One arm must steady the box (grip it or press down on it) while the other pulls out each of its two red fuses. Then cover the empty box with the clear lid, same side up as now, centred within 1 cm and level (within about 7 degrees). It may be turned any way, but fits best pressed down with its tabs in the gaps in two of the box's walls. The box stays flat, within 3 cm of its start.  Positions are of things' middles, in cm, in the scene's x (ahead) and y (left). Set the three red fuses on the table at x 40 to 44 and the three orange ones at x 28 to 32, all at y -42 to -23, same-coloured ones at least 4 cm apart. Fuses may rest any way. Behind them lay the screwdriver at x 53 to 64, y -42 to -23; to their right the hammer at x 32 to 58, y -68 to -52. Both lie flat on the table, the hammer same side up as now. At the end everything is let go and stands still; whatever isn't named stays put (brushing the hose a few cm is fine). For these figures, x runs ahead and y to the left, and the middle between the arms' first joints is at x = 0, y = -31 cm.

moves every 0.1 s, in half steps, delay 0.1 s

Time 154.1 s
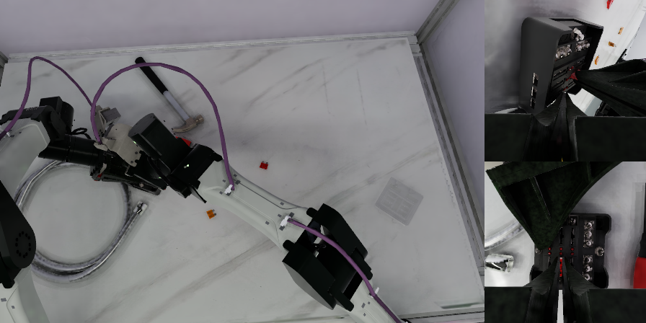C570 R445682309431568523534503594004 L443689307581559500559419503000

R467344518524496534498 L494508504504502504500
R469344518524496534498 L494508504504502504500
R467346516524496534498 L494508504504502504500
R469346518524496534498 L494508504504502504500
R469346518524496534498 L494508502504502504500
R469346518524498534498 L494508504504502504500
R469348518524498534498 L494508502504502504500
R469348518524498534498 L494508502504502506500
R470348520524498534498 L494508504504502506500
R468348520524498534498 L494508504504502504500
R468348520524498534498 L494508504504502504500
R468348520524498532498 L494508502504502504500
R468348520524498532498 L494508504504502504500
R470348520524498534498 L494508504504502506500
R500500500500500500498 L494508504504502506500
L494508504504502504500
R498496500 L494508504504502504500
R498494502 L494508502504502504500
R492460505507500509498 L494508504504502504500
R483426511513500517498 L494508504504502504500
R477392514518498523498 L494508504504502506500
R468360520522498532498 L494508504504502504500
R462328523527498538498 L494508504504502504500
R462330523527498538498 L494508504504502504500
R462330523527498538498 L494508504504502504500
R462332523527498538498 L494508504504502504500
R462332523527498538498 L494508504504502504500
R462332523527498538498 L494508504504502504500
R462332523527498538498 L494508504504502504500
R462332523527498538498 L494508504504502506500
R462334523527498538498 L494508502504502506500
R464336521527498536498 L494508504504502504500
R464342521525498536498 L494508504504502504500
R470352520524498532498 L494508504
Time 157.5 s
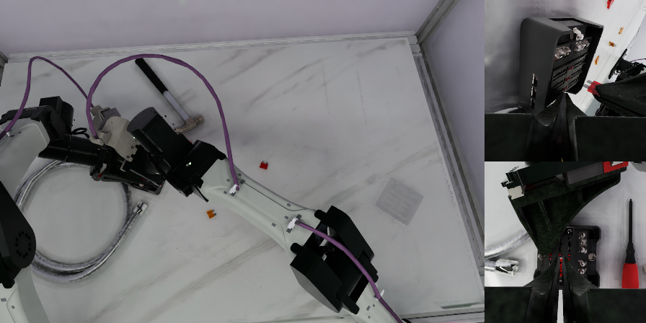C570 R440663311421554528532498595004 L443689307581559500559419503000

R487446509509500513498 L494508502
R498528502 L494508502
R506570498491502485498 L496508502
R508574499489504483498 L494508502
R508574499489504483498 L494508502
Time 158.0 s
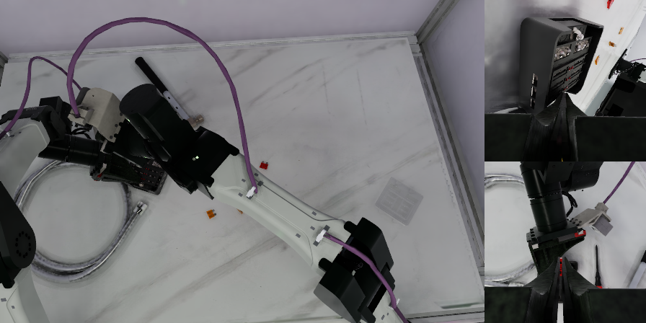C570 R438647313414542531531494595004 L443689307581559500559419503000

R508574499491504483498 L494508504
R508572499491504483498 L494508502
R508574499489504483498 L494508502
R508574499489504483498 L494508504
R508574499491504483498 L494508502
R508574499489504483498 L494508504
R508574499489504483498 L494508504
R508574499489504483498 L494508502
R508574499491504483498 L494508504504502504500
R508574499489504483498 L494508502
R508572499491504485498 L494508502
R500500500500500500498 L494508502
L494508504
L496508502
R502504500 L494508502
R502506500 L494508502
R502506500 L494508504
R530516506498502496498 L502496500498500498500
R559524511499504492498 L508486497495498490500
R585534514499504490498 L517474493491496483500
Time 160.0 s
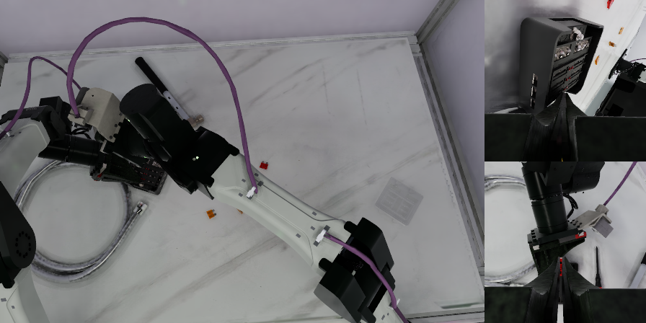C570 R439648312414542530530494595004 L443689307581559500559419503000

R599536520499506488498 L517476493491496483500
R600536526501506488498 L515476493491496485500
R595542521501504488498 L515476493491496485500
R591550515499502486498 L512476495493496487500
R591554511497500486498 L512478495493496487500
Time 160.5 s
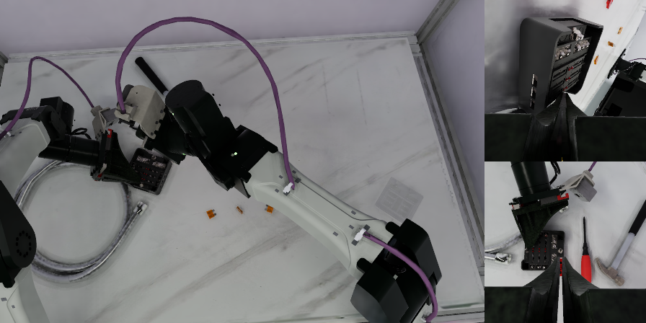C570 R457651316418546533534493594004 L443689307581559500559419503000

R593554511497500486498 L512478495493496487500
R595554511497502486498 L512478495493496487500
R596552509497502486498 L512476495493496487500
R594552507497500486498 L513476493493496487500
R594556507497500486498 L513476493493496487500
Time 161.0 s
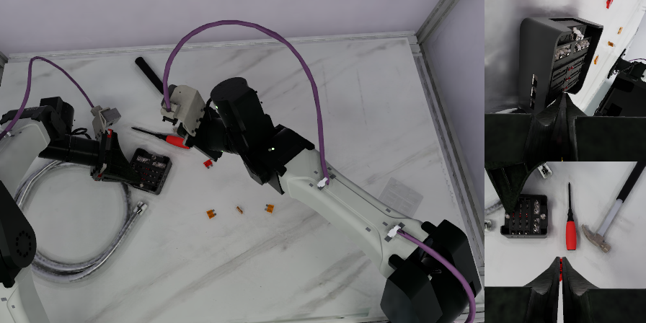C570 R474656319421550535536492593004 L443689307581559500559419503000

R596558507497500486498 L513476493491496487500
R596562505495500484498 L513476493491496487500
R580578500489498483498 L513476493493496487500
R563592495485498483498 L512478495493496487500
R545596485483496483498 L512478495493496487500
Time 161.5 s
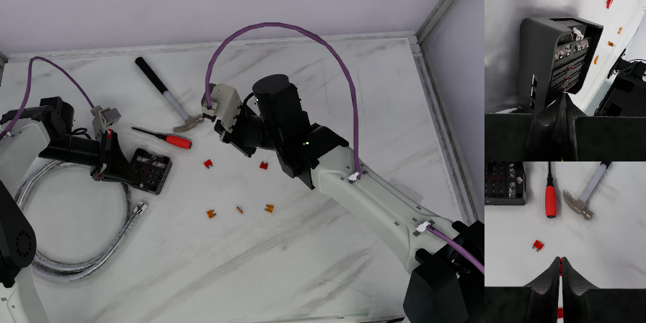C570 R490661324425554538538489592004 L443689307581559500559419503000

R532606478479496482498 L513476493493496487500
R522608478477496482498 L513476493493496487500
R518614477473496482498 L513476493491496487500
R518618475473498482498 L513476493491496487500
R518610475473498482498 L513476493493496487500
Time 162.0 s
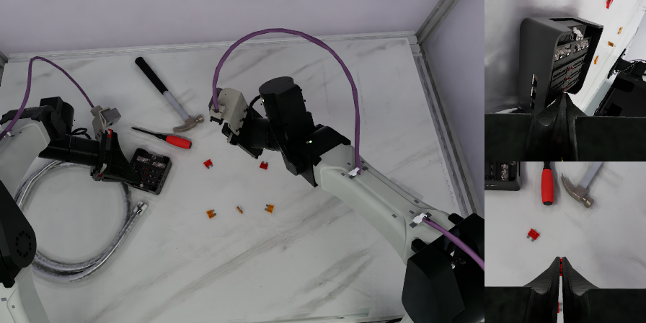C570 R491668323426557535537491593004 L443689307581559500559419503000

R518596473475498484498 L512478495493496487500
R520590473475498484498 L512478495493496487500
R520590471475498482498 L512476495493496487500
R520592471473498482498 L513476493491496487500
R520590473473500482498 L513476493493496487500
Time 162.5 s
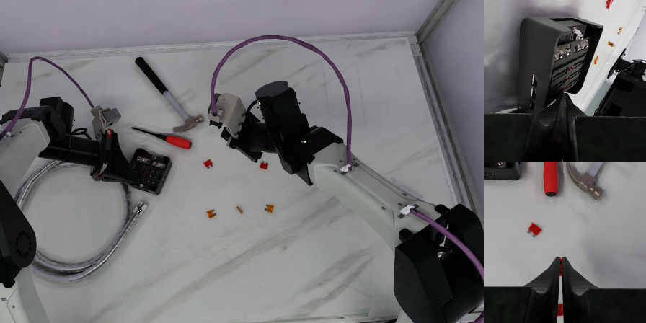C570 R492673323427561532536494593004 L443689307581559500559419503000

R518580475477500484498 L513476493493496487500
R518568479479500486498 L512476495493496487500
R515560481483500489498 L513476493491496487500
R515558481483500489498 L513476493491496487500
R515558481483500489498 L512476495493496487500
R515558481483500489498 L512478495493496487500
R515558481483500489498 L512478495493496487500
R515558481483500489498 L512476495493496487500
R515558481483500489498 L512476495493496487500
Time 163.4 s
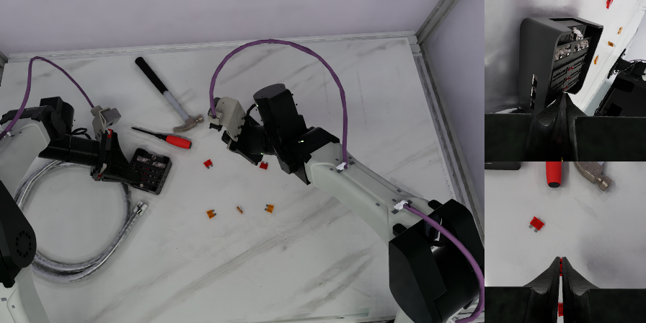C570 R492676322429563530536496593004 L443689307581559500559419503000

R515554483485500489498 L512476495493496487500
R511538487489500491498 L512476495493496487500
R509518493494500496498 L513476493493496487500
R506504498 L512478495493496487500
L512478497493496487500
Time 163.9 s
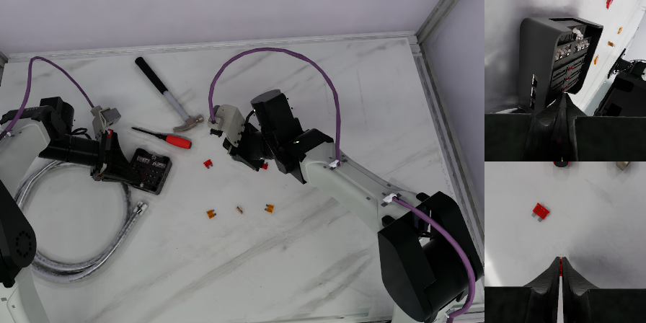C570 R494683319431568525536502593004 L443689307581558500558419503000

L512478497493496487500
L510478497495496490500
L510478497497496490500
L510478499497496492500
L508478499497496492500
